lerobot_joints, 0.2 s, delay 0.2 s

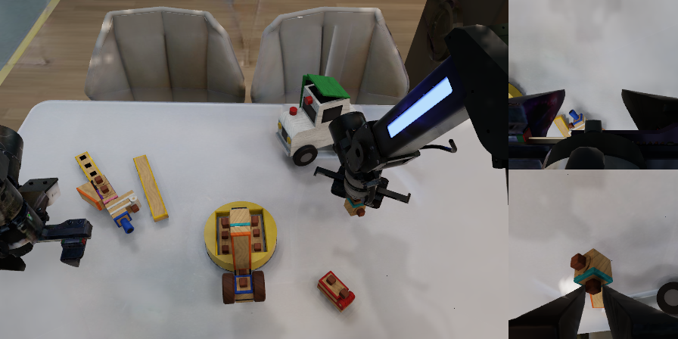R joints 9 130 68 -7 19 38, 430 -230 84, 33 -24 -91, 54 84 -3, 16. L joints 7 104 56 -40 0 12, 295 304 177, 1 0 -100, 3 100 0, 77. Camera 5 27 702, 64 -7 -76, -11 -99 0
{"right_j1.pos": 8.9, "right_j2.pos": 129.8, "right_j3.pos": 67.7, "right_j4.pos": -7.0, "right_j5.pos": 18.6, "right_j6.pos": 38.3, "right_grip.pos": 20, "left_j1.pos": 7.5, "left_j2.pos": 104.4, "left_j3.pos": 56.3, "left_j4.pos": -39.6, "left_j5.pos": 0.2, "left_j6.pos": 11.7, "left_grip.pos": 92}

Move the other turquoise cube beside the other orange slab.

{"right_j1.pos": 16.0, "right_j2.pos": 128.5, "right_j3.pos": 60.9, "right_j4.pos": -2.5, "right_j5.pos": 26.4, "right_j6.pos": 53.1, "right_grip.pos": 0, "left_j1.pos": 7.5, "left_j2.pos": 104.4, "left_j3.pos": 56.3, "left_j4.pos": -39.6, "left_j5.pos": 0.2, "left_j6.pos": 11.7, "left_grip.pos": 93}
